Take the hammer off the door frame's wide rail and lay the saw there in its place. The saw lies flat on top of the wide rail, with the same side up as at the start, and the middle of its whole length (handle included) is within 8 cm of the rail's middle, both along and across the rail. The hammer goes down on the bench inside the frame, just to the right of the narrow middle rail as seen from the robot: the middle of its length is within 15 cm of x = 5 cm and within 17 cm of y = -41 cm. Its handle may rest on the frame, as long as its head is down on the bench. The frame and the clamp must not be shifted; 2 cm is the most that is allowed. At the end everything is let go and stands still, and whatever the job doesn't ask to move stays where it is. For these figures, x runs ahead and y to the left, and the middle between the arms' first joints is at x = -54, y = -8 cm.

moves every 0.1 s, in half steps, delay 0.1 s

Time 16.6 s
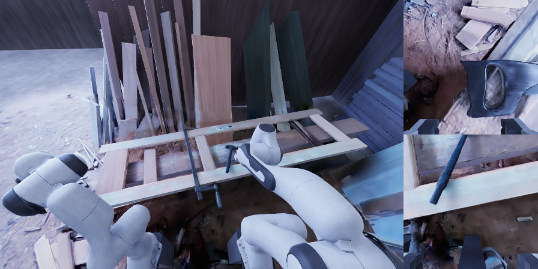C548 R569690369499600502600501504078e574607252 L289735359505600496421506561052e372622307

hold
hold
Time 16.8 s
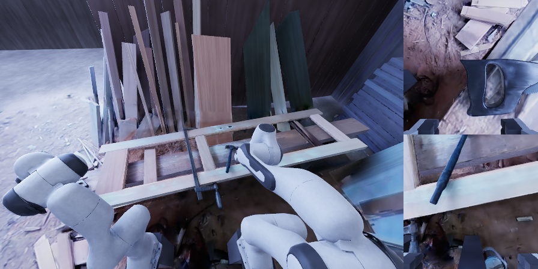C548 R569690369499600502600501504078e574607252 L288734359505600496421506561052e373622307

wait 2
L496524496
L491546491500498502500
L485566489
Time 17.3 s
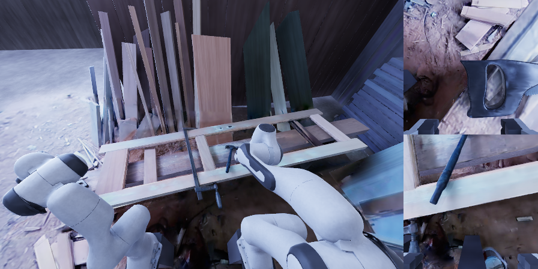C548 R569690369499600502600501504078e574607252 L288738358505600496421506561052e371624308

L485566491502498504500
L488562493
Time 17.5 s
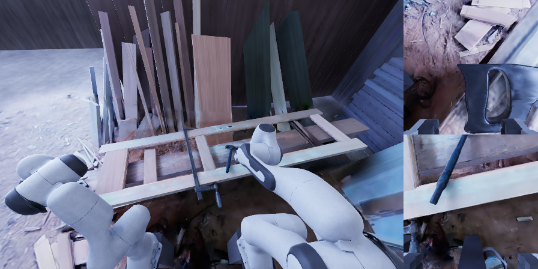C548 R569690369499600502600501504078e574607252 L287746357504600496420505560052e368627309

L492564496
L496562498
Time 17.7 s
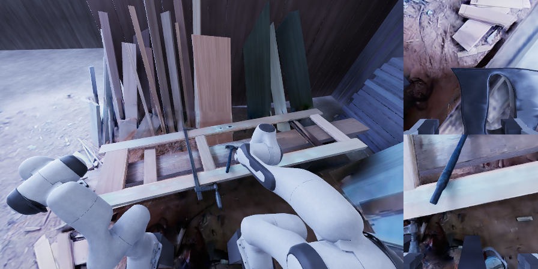C548 R569690369499600502600501504078e574607252 L286752356503600497420504560052e366630310

L496556500
L498540500
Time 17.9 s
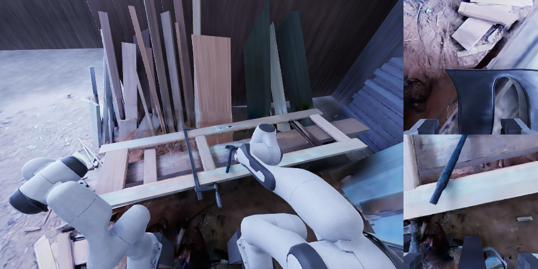C548 R569690369499600502600501504078e574607252 L286758356503600497420504560052e364633312

L498532500
L496514500500502500460
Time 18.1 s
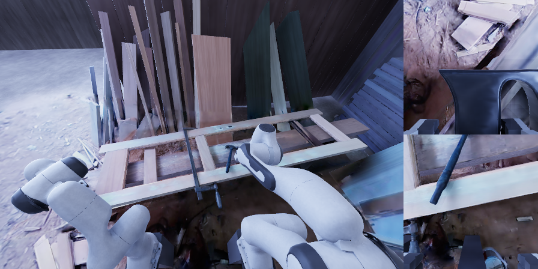C548 R569690369499600502600501504078e574607252 L286761356503600497420504560052e363635312

L496504500500502500460
L498500500500500500462
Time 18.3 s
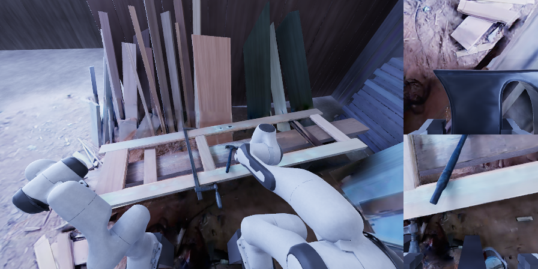C548 R569690369499600502600501504078e574607252 L286762356503600497420504560040e362635312

L498500502500500500462
L498500502500500500462
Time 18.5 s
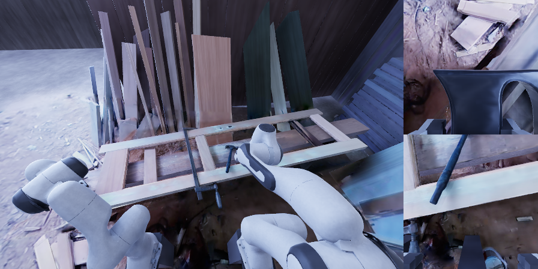C548 R569690369499600502600501504078e574607252 L286762356503600497420504560040e362635312

L502474502
L506450500
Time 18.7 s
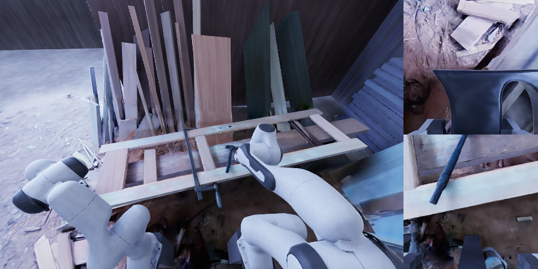C548 R569690369499600502600501504078e574607252 L286762356503600497420504560040e363634312

L510428501
L512428499
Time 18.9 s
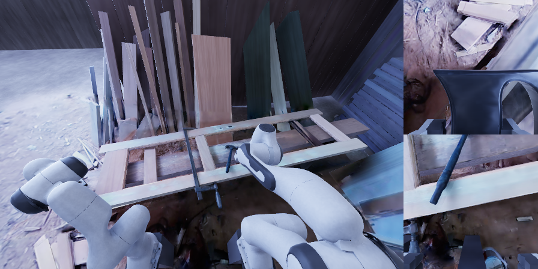C548 R569690369499600502600501504078e574607252 L287754356503600497420504560040e365631311

L512434499
L512434499
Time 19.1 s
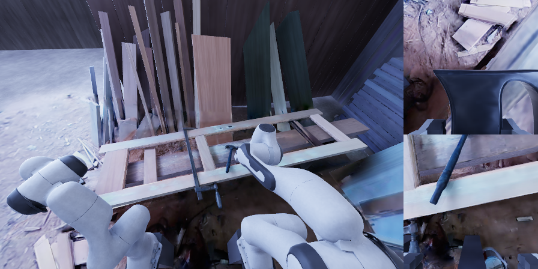C548 R569690369499600502600501504078e574607252 L288747356503600497420504560040e368626309

L512432499
L512432501
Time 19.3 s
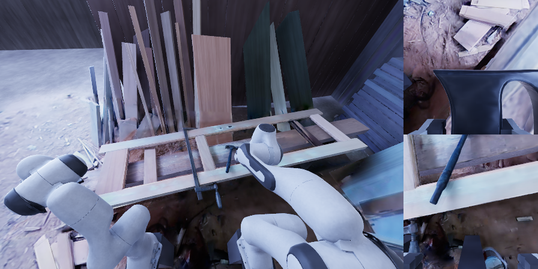C548 R569690369499600502600501504078e574607252 L288740356503600497420504560040e372623307

L508462500
L504488498
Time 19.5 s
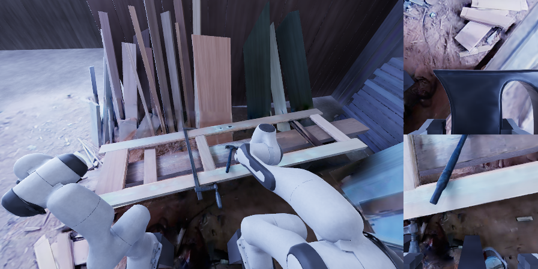C548 R569690369499600502600501504078e574607252 L289734357503600497420504560040e374621306

L502508498
hold
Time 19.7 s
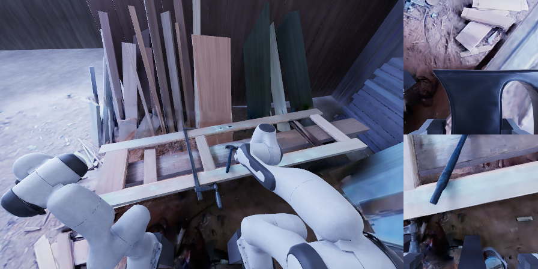C548 R569690369499600502600501504078e574607252 L290736356503600497420505560040e374620306

L498496500
hold
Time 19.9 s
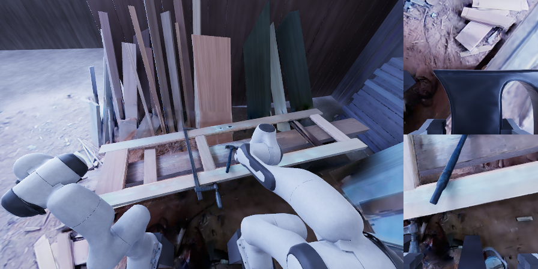C548 R569690369499600502600501504078e574607252 L290735356503600497420504560040e374620306

hold
hold
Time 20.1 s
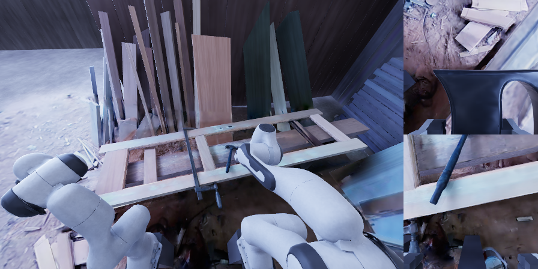C548 R569690369499600502600501504078e574607252 L290735356503600497420504560040e374620306

hold
L522494501500508500490
L544490503498518500490
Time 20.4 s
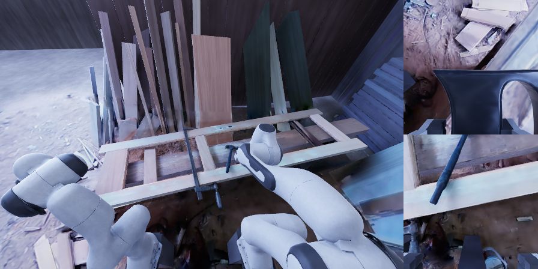C548 R569690369499600502600501504078e574607252 L290735356503600496421505562040e375619306

L564486504500524500490
L564486502500524500490
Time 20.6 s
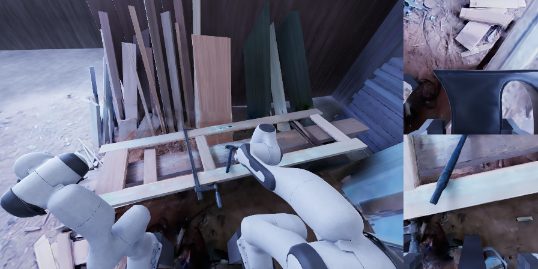C548 R569690369499600502600501504078e574607252 L297733357503600495427505569040e378617305

L562490498500524500490
L562490500498524502490
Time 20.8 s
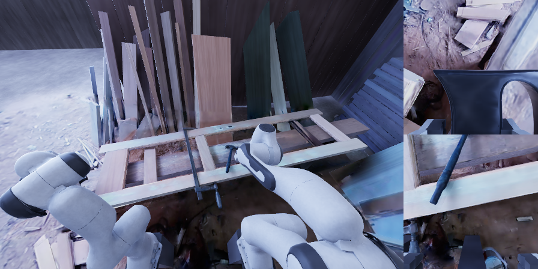C548 R569690369499600502600501504078e574607252 L303732357503600495434506575040e382614303

L564492504500524502490
L564494502500524500490
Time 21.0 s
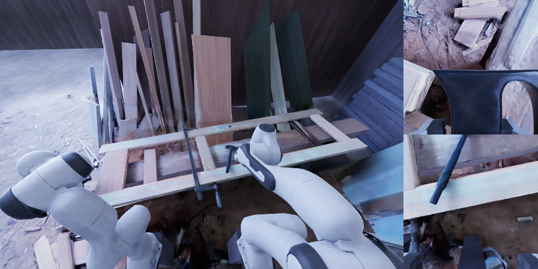C548 R569690369499600502600501504078e574607252 L310731357502600494441506580040e386611302

L562496500500524500490
L560498500500524500490
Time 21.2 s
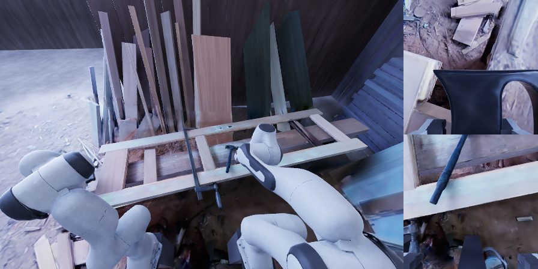C548 R569690369499600502600501504078e574607252 L316731357501600493448506585040e389609300

L564498504500524500490
L564500502500522500490
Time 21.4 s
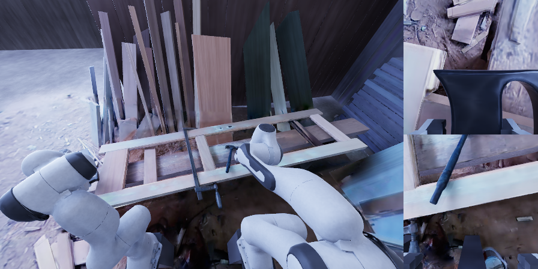C548 R569690369499600502600501504078e574607252 L323731358501600493456507590040e393608299

L562498502500522502490
L562500500500524502490
